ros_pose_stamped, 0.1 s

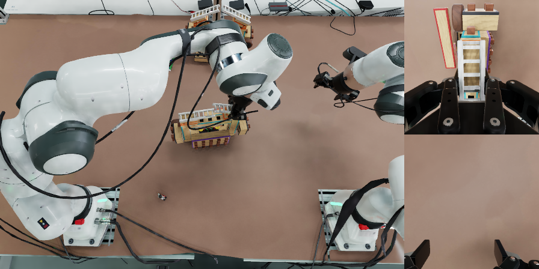R 419 -410 201, 25 5 -97, -49 -86 -17, 88. L 309 -33 260, -1 21 -98, -99 -15 -2, 32. Camera -49 58 1044, 33 1 -95, 1 -100 -1
right_pose: {position: {x: 0.4191, y: -0.4100, z: 0.2015}, orientation: {x: -0.956, y: 0.262, z: -0.116, w: 0.056}}
right_gripper: {position: 0.0884}
left_pose: {position: {x: 0.3093, y: -0.0334, z: 0.2596}, orientation: {x: -0.755, y: 0.648, z: 0.073, w: 0.077}}
left_gripper: {position: 0.0320}

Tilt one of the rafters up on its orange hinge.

left_pose: {position: {x: 0.3129, y: -0.0405, z: 0.2565}, orientation: {x: -0.752, y: 0.647, z: 0.094, w: 0.081}}
left_gripper: {position: 0.0002}
